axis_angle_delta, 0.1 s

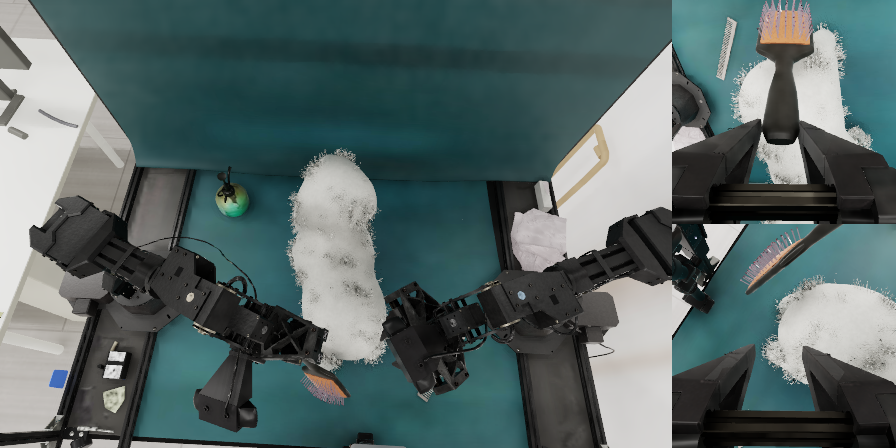R -160 -85 355, -17 53 -83, 85 51 14, 32. L -162 64 373, -3 -36 -93, 20 91 -35, 22. Camera -256 8 1010, 43 1 -90, 5 -100 2

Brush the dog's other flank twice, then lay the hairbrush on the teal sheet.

right position: 1.3 1.1 -1.0; rotation: 0.49 -0.50 0.71 5.0; gripper: 2.8
left position: 3.4 4.2 -1.5; rotation: 0.55 0.34 0.76 21.0; gripper: 0.0
